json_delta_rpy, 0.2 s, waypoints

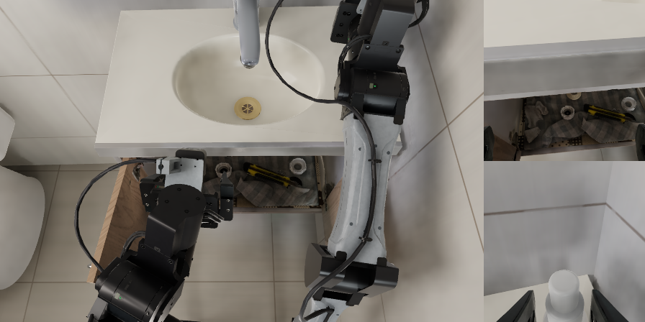R 575 -189 555, 96 -12 -24, -12 -99 -1, 38. L 276 86 429, 86 0 -52, 0 -100 1, 98. Camera 66 -14 981, 41 3 -91, 8 -100 0

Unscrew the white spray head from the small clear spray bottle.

{"right": {"position": {"x": 3.2, "y": -0.8, "z": 0.3}, "rotation": {"roll": -0.5, "pitch": 0.3, "yaw": 0.0}, "grip": 0.38}, "left": {"position": {"x": 0.0, "y": 0.0, "z": 0.1}}}
